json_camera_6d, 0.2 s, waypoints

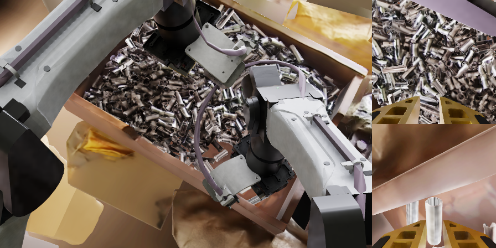R 122 102 711, -2 52 86, -54 -73 43, 14. L 10 -104 630, 19 29 94, -59 80 -13, 17. Camera 702, 0 -37 -93
{"right": {"position": [0.122, 0.102, 0.711], "rotation": [-0.844, 0.452, -0.288, -0.536, -0.727, 0.430], "gripper": 0.014}, "left": {"position": [0.010, -0.104, 0.630], "rotation": [0.785, 0.529, -0.322, -0.590, 0.796, -0.133], "gripper": 0.017}}

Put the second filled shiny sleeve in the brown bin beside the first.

{"right": {"position": [0.120, 0.113, 0.723], "rotation": [-0.833, 0.474, -0.286, -0.553, -0.693, 0.463], "gripper": 0.000}, "left": {"position": [0.005, -0.104, 0.634], "rotation": [0.797, 0.514, -0.317, -0.577, 0.804, -0.148], "gripper": 0.017}}
